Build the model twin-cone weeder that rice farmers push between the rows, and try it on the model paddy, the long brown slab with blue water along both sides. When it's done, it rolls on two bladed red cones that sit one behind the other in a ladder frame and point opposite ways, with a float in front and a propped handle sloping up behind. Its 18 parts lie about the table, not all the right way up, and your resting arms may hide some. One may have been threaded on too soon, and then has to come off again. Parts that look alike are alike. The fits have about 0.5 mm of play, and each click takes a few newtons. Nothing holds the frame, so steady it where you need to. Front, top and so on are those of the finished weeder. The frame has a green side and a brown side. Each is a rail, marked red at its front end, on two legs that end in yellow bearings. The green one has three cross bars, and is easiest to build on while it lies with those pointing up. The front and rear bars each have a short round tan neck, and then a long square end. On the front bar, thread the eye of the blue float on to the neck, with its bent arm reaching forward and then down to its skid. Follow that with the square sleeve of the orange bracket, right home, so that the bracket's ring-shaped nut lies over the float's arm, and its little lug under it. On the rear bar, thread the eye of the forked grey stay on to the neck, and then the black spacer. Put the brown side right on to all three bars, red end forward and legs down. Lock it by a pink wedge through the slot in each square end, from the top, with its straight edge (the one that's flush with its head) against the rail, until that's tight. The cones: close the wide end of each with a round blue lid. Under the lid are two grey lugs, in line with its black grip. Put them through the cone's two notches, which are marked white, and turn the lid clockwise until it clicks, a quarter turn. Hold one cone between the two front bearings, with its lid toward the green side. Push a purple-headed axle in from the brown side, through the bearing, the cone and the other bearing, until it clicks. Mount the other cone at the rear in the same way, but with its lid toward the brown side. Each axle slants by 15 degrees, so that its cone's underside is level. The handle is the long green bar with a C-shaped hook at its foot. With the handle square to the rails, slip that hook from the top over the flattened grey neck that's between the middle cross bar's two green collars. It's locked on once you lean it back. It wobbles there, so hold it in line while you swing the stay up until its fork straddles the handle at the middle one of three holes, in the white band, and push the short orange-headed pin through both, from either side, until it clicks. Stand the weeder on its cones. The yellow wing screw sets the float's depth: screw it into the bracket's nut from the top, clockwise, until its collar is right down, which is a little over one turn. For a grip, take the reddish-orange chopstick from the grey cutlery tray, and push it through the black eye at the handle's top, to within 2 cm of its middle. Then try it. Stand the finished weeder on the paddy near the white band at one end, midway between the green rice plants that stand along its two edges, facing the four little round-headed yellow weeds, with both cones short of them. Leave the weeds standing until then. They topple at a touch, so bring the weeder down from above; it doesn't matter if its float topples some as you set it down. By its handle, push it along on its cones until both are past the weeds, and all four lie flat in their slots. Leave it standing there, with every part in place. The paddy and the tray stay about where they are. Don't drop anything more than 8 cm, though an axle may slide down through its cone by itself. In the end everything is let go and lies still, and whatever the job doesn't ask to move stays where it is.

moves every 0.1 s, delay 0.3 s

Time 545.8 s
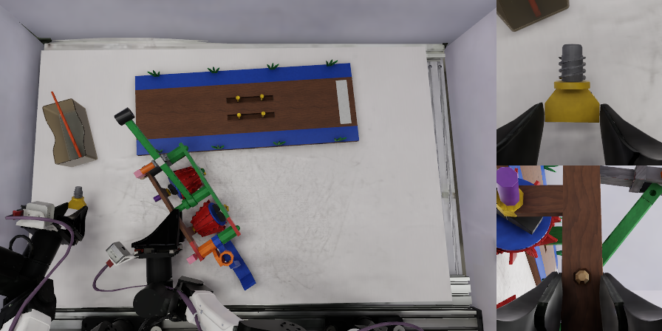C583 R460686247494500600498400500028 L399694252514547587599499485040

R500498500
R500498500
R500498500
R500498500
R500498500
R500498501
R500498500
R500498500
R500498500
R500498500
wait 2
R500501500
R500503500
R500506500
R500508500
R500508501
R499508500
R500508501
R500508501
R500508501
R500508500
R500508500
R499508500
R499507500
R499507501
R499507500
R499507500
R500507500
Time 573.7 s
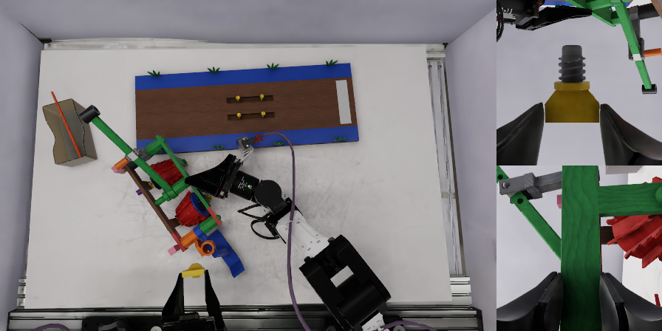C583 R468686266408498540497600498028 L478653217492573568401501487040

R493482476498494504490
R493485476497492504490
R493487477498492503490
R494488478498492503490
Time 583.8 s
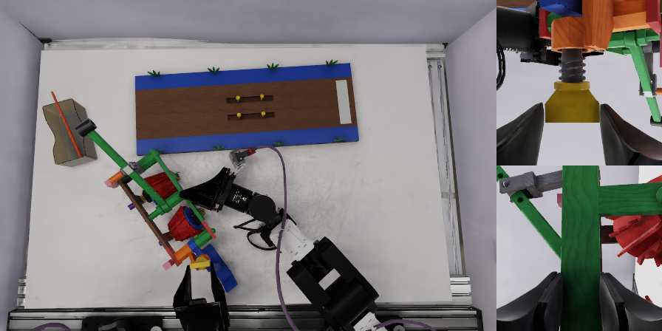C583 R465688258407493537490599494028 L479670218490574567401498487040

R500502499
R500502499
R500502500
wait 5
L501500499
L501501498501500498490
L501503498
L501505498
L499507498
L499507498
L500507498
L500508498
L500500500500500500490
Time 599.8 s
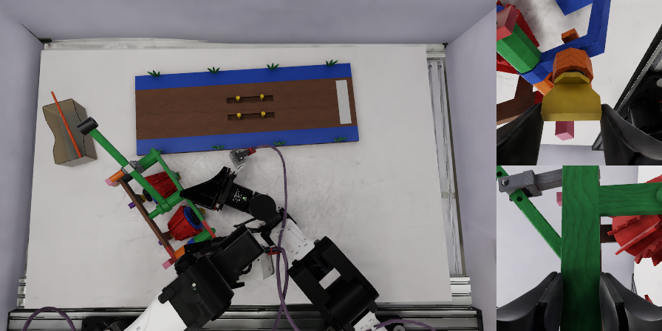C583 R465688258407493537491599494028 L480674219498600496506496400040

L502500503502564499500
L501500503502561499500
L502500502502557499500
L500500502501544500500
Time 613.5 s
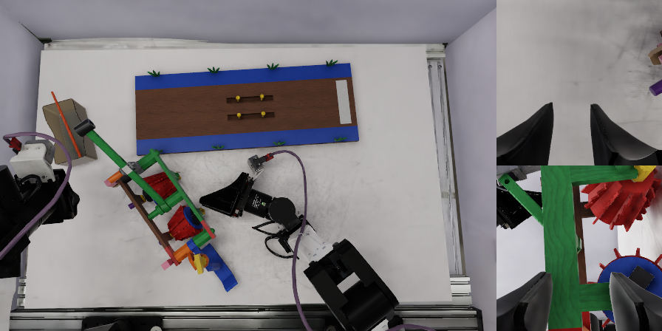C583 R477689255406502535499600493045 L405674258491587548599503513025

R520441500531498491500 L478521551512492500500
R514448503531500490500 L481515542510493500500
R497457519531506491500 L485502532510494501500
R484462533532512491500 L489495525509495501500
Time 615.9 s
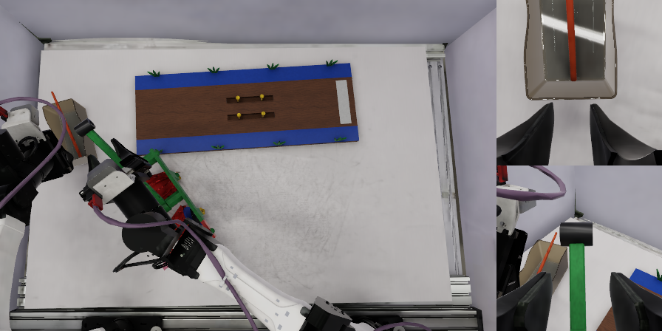C583 R436644277439492579579500562045 L393688281484580557596499528025

R500497503501501503500
R500494502
R501493501
R501494500
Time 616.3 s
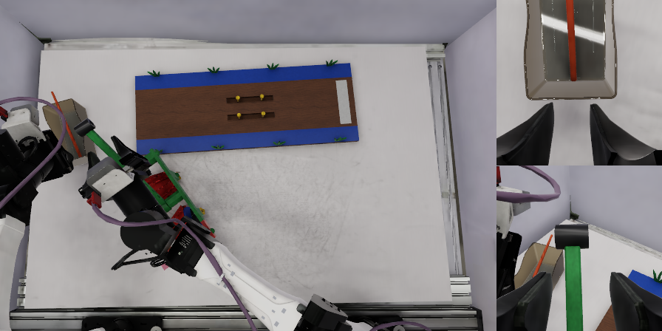C583 R435645278440491580580500560045 L393688281484580557596499528025

R501498500
hold
hold
hold
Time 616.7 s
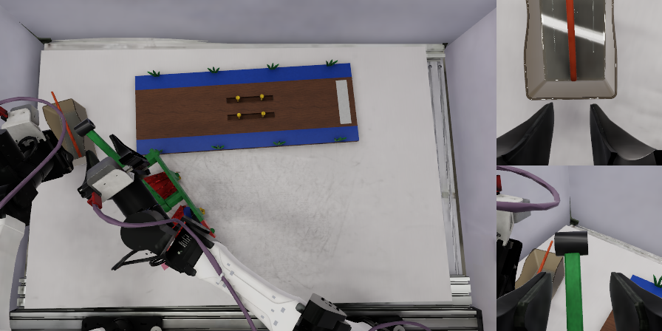C583 R435643278441489580580501560045 L393688281484580557596499528025

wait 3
L498506507
L496513514
L494521520499500500500
L493526523
L493525524500500500495
L492520525501500500495
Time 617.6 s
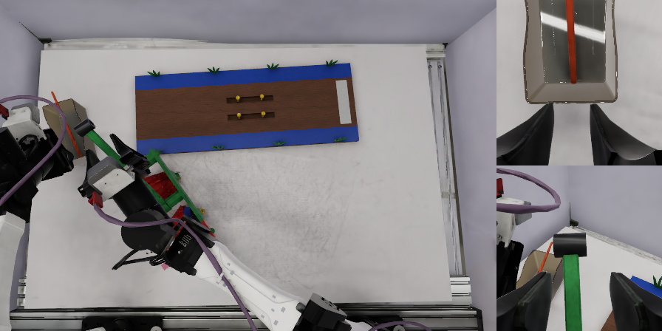C583 R435643278441488580580501560045 L393691283484582555596499528025

L493509521
L494508519503500501500
L495507516504500501500
R500498499 L495507514503500501500
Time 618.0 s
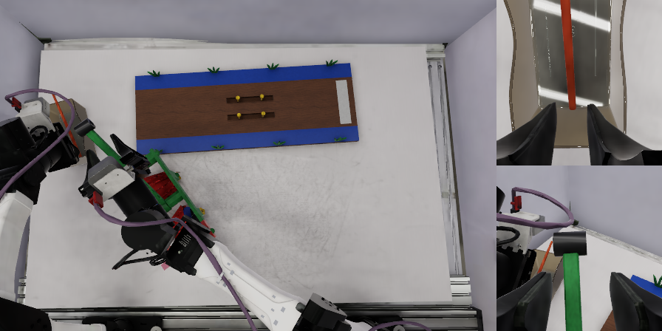C583 R435644278441489580580501560045 L391699288485584552596499528020

R500498499 L496509514503500501500
L496508513503500501500
R500498499 L496507513503500501500
R500498500 L496504511503500501500
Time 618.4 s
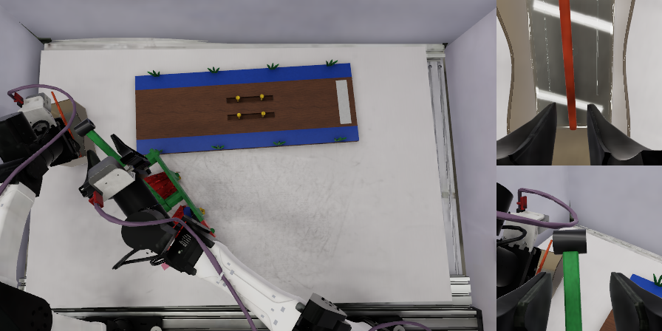C583 R435644278441489580580501560045 L390702291485584552596499528020

L496504510503500501500
R500498500 L497505509503500501500
R500497500 L497507510
R500497500 L497507509
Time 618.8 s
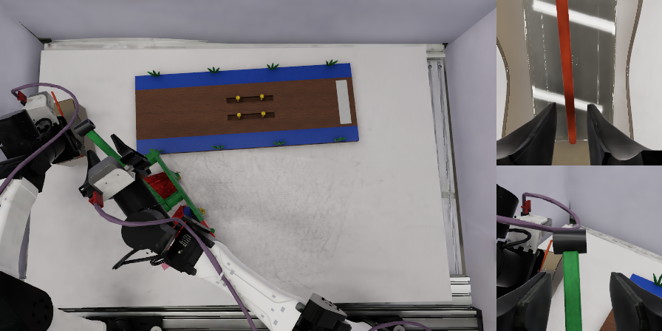C583 R435644278441489580580501560045 L390704292485584552596499528020

R500497500 L497505508
R500496500 L497501507
R500496500 L497499507503500501500
R500496500 L497499507
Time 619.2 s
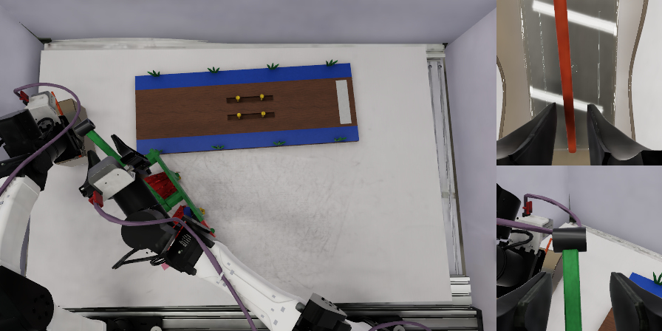C583 R435644278441490580580501560045 L389707293485584552596499528020

R500496500 L497499506
R500496500 L498499505
R500496500 L498500503
R500496500
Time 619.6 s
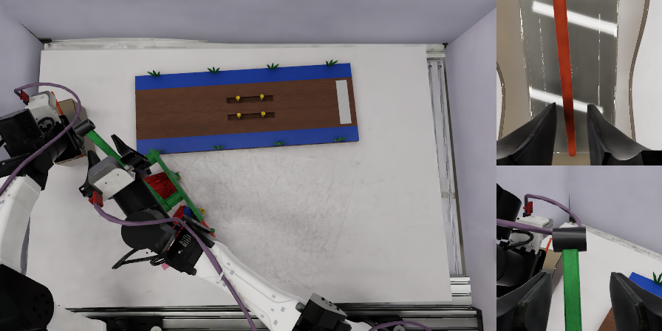C583 R435645278441490580580501560045 L389706294485583553596499528020

R500496500
R500496500
R500497500
R500497500
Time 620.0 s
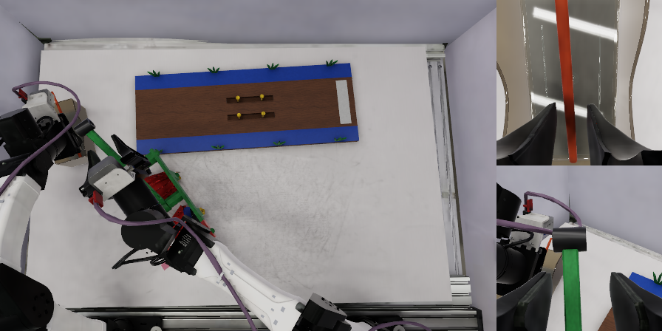C583 R435644278441490580580501560045 L389706295484583554596499528020

hold
hold
hold
hold
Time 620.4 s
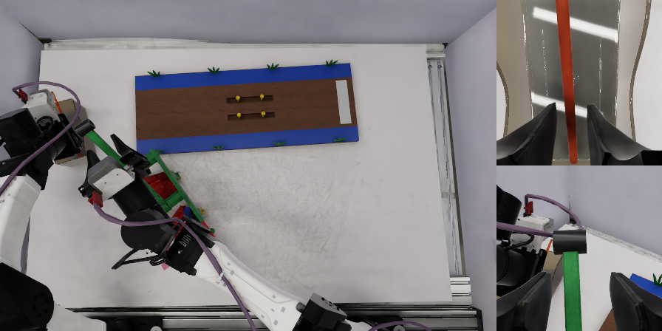C583 R435644278441489580580501560045 L388706295484583554596499528020

hold
L501501499499500500480
L501500499499500500480
L501500499500500500487
L501500499500500500494
L501500499500500500494
L500501499499500500494
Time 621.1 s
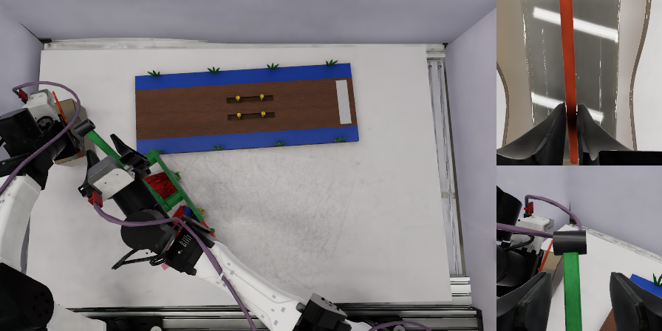C583 R435644278441489580580501560045 L388706295484583554596499528006

L501501499
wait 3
L501496499498500499494
L501491499497500499494
L501481499497500499494
L501473498497500499494
L502465495497500499494
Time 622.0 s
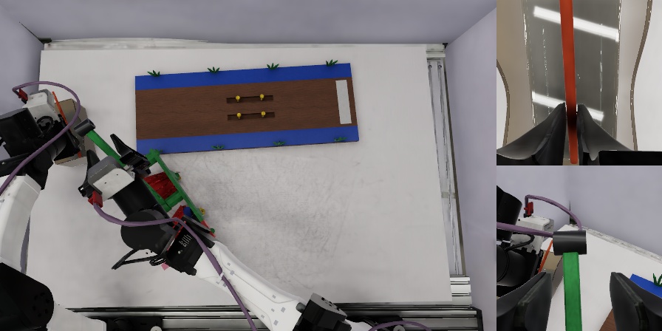C583 R435644278441489580580501560045 L388705295484583553596500528006

L502458494
L502455497500500500494
L501452500502500500494
L501464499
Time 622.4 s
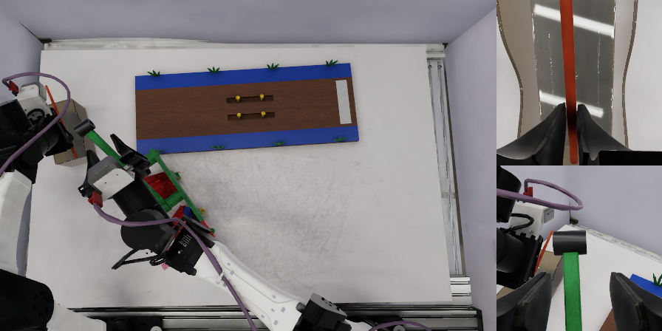C583 R435644278441489580580501560045 L388697296485584552596500529006

L502474497
L503484494
L503488494
L502486496
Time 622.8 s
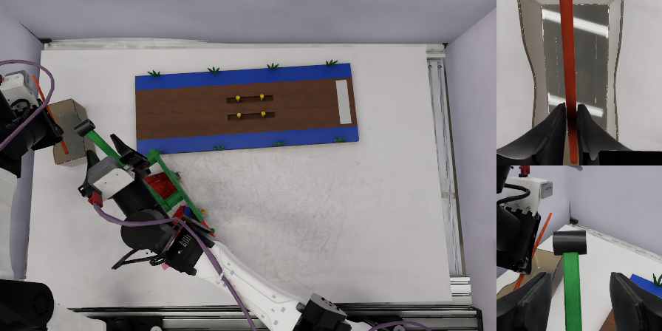C583 R435644278441489580580501560045 L387688298484583553596500529006

L502486498
L502486498
L501486499503501500494
L501489500
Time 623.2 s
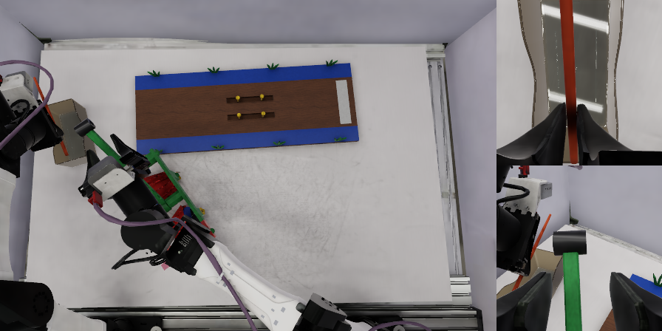C583 R435644278441489580580501560045 L388689296485584551596500529006

L501496500
L501503500
L500505500
L500505500
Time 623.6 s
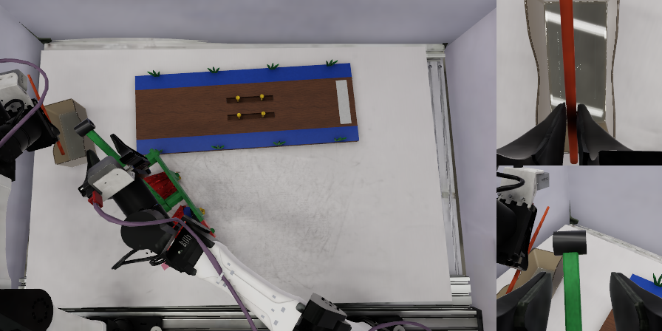C583 R435644278441489580580501560045 L388684296484582554596500529006

L500505500
L500505500
L501505500
L501505500
L500505500
L500505500
L500505500
L500505500
L500504500
L500504500
L500504500
L500504500
L498493485495512508494
L497482471491525515494
L496470461490533520494
L497456455492536521494
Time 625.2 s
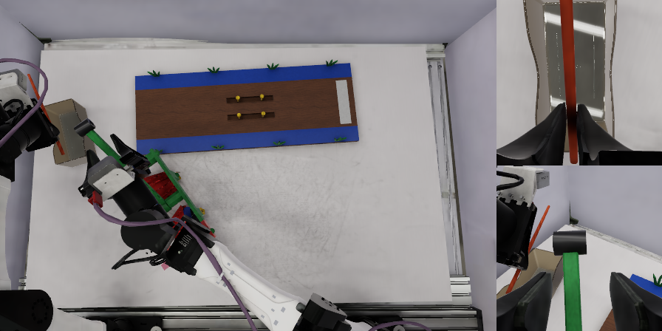C583 R435644278441489580580501560045 L388684296485583554596500527006

L497444454495537521494
L498441455496537521494
L499448455495538521494
L502457453493538521494
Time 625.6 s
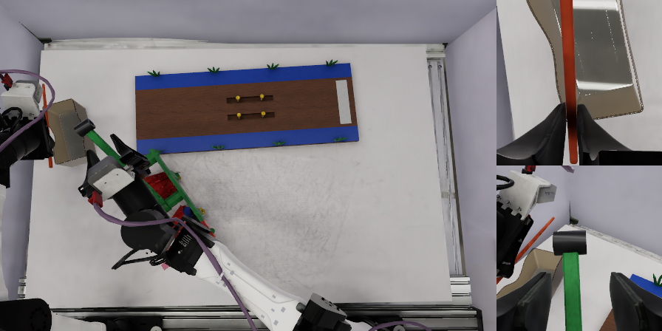C583 R435644278441489580580501560045 L387679286487586549598518495006

L503464452492537520494
L504465452493537520494
L506464455494535519494
L506465456495533518494
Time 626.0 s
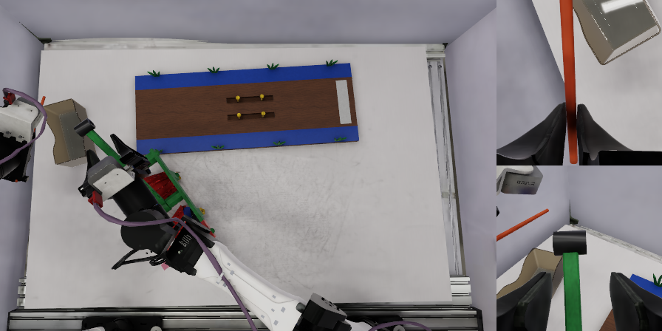C583 R435644278441489580580501560045 L387666277487585550588533466006

L509472466497526513494
L511480474498519509494
L514489485498512505494
L516494494498507503494
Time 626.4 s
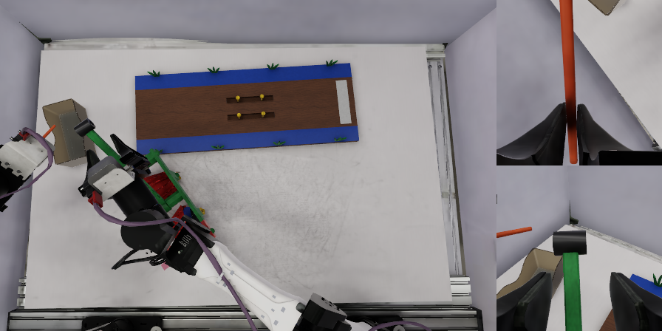C583 R435644278441489580580501560045 L388654264488585551563546437006

L518496500499505502494
L521496503499504501494
L515495502
L508495500
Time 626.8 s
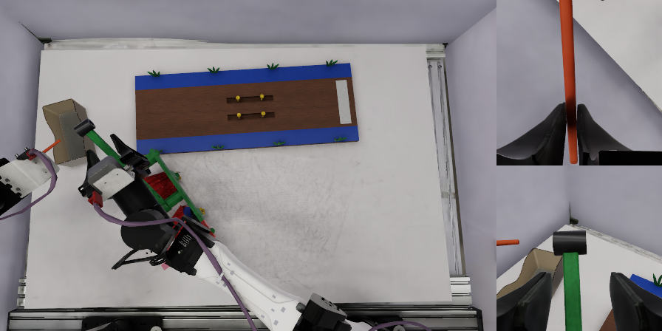C583 R435644278441489580580501560045 L391652262489586550555547431006

L503495499
L502494499
L502494500
L502494500
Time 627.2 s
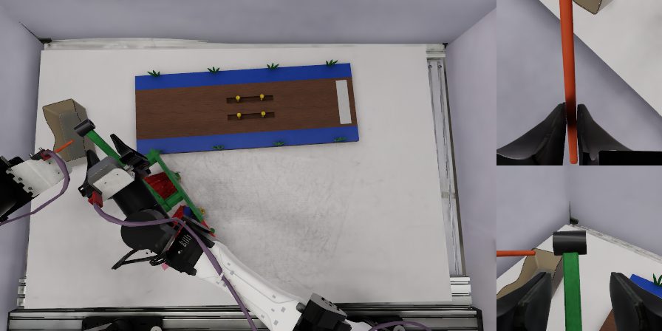C583 R435644278441489580580501560045 L394653263491586550553547429006

L501496500
hold
hold
hold
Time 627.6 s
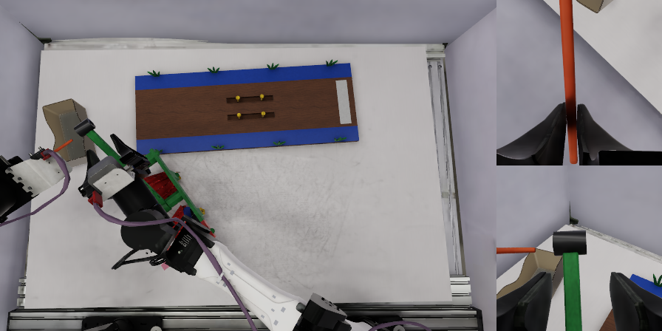C583 R435644278441489580580501560045 L394651263490586550553548430006

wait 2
R497505499501499499500
R494510497501498498500
R492516497501497498500
R491523498501497497500
R490529499500497496500
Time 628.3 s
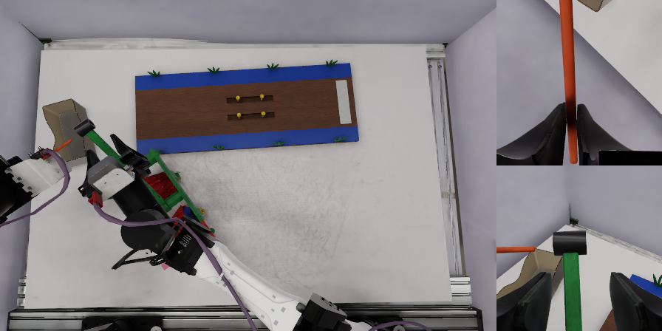C583 R435643278441489580580501560045 L394651263489586550553547430006

R489537500499498495500
R490544502498498494500
R491548504498499493500
R492551505498499493500
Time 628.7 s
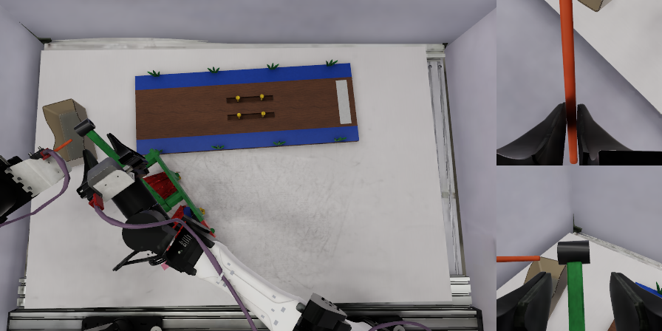C583 R435641278440485579579502561045 L394651263489586550553547430006

R493549505497499492500
R493549504497499492494
R494547505497499492494
R494548505497500492495
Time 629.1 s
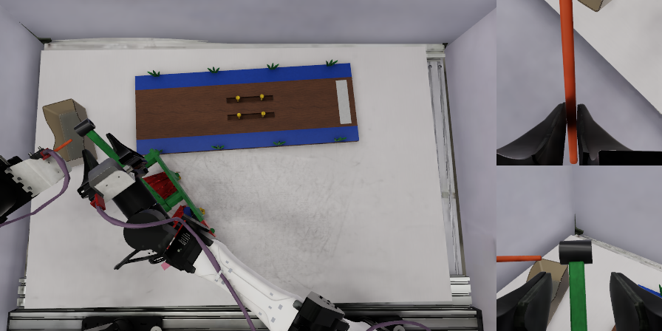C583 R434643278440484578579502561045 L394651263489586550553547430006

R494550505497500492500
R494549505497500492500
R495546504497500492500
R496542503497500493500
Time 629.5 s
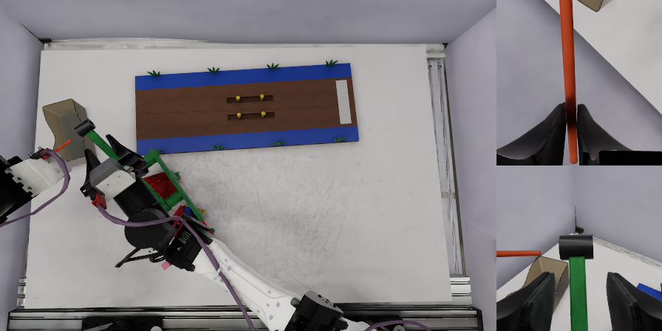C583 R434645279440484578579502561040 L394651263489586550553547430006

R496540503497500493500
R496540503497500493500
R496540503497500493500
R497538503497500493500
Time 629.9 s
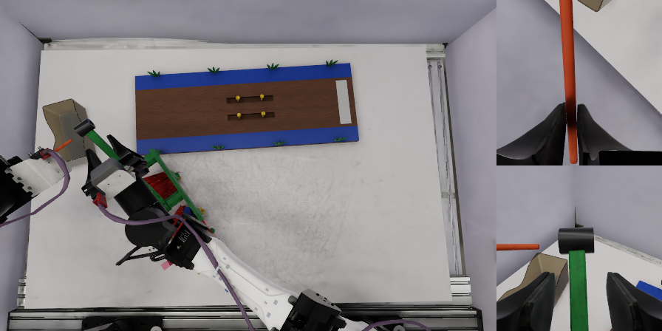C583 R433646279440485578579502561040 L394651263489586550553547430006

R498530502497500494500
R499513501499500497500
R500497500
R501491500
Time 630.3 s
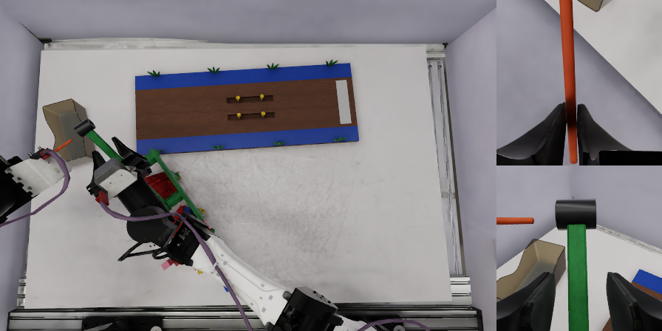C583 R432657280439490579579498561040 L394651263489586550553547430006

R501491500
R501491500
R501491500
R500491499
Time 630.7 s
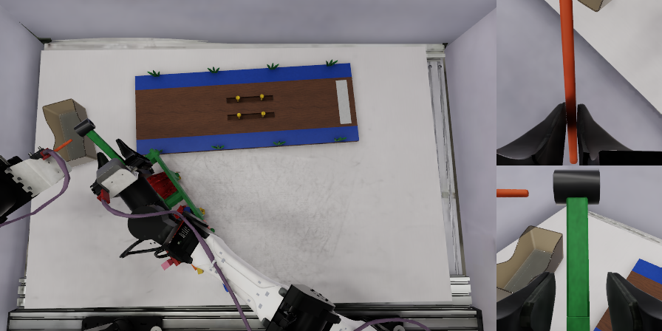C583 R432659280439492579579497561040 L394651263489586550553547430006

R500492499
R500492499
R500492499
R500492499
R500492499
R500492499
R500492499
R500492499
R500493499
R500494499
R500494499
R500495499
R500496499
R501496499
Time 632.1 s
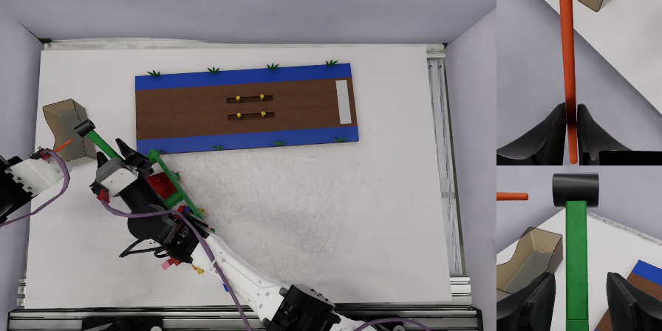C583 R432658280439491579579498561040 L394651263489586550553547430006

R501497499
R499495497 L502500501
R497494495500499501500 L503499502
R496495495 L503499502
R497496497 L503498503
R498497498 L504497504
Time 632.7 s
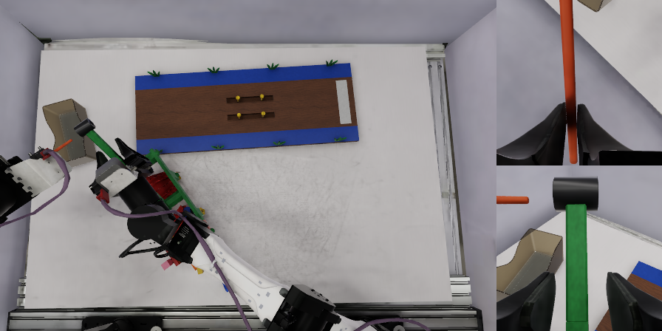C583 R432657280439491579579498561040 L394651263489586550553547430006

R499498499 L503497504
R499500498 L503496503
L502497501
L501497500
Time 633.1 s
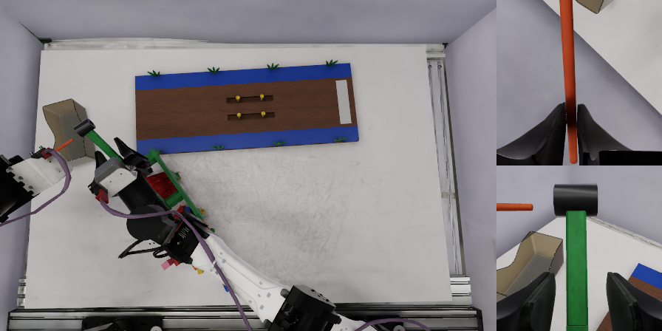C583 R432656280439490579579498561040 L395651264490586550553547429006

L501498500
L501497500
L501498500
hold
L500501497
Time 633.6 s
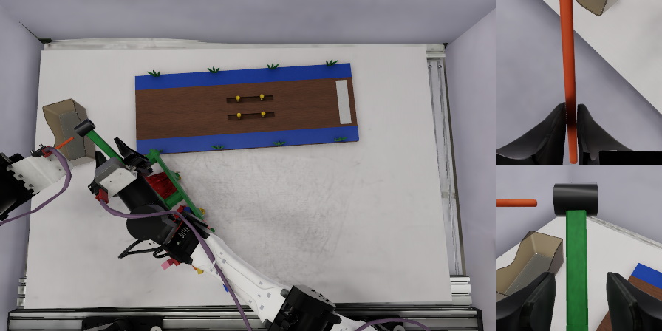C583 R432656280439490579579498561040 L395651264490586551552548430006

L499502497
L499501498
hold
hold
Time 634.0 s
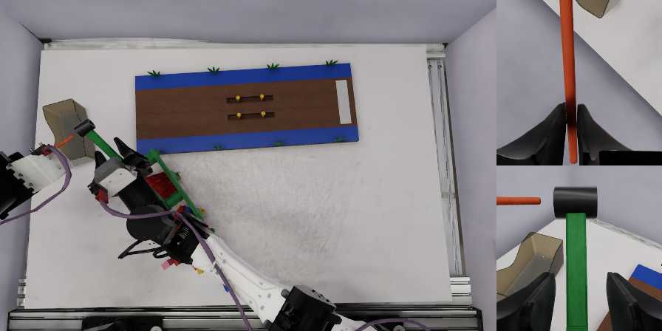C583 R432656280439490579579498561040 L395650264490586550553548430006

hold
hold
hold
R499501500500500499460
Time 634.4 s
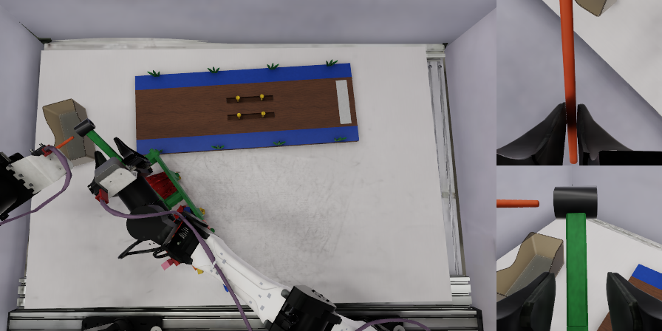C583 R432656280439490579579498561040 L395650264490586550553547430006

R500501500500500499460
R500501500500500499472
R500501500500500499487
R500501501500500499487
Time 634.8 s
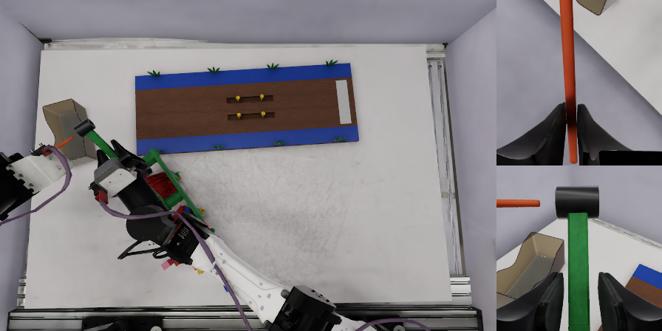C583 R432656279439490578579498561014 L395650264489586550553547430006

R500501501500500499487
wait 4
L502500502
L504500504
L506501505
L507500506
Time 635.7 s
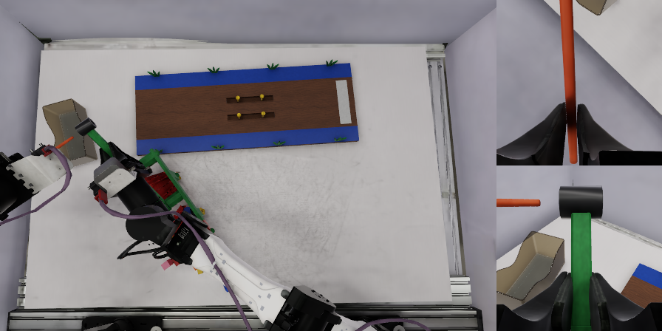C583 R432656280439491578579498562013 L395650264489586550553547430006

L507498506
L506497507
L506497507
L506497506
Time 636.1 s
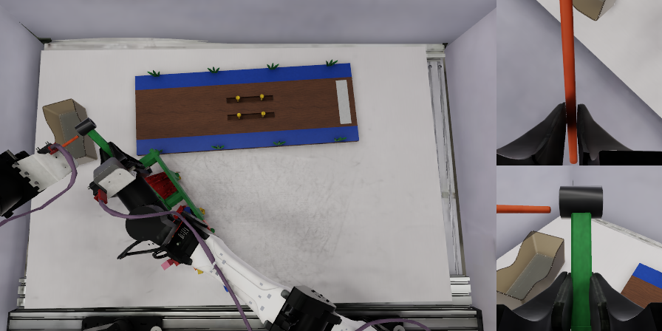C583 R432656280439491578579498562013 L397651265490587549552547429006

L507498507
L509498508
L511498509
L512498510
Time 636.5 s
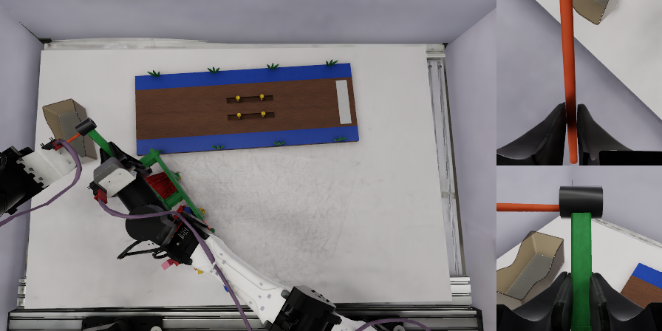C583 R432656280439491579579498561013 L398651266488587549553547429006

L511500508
L506500505
L503500502
L502499502
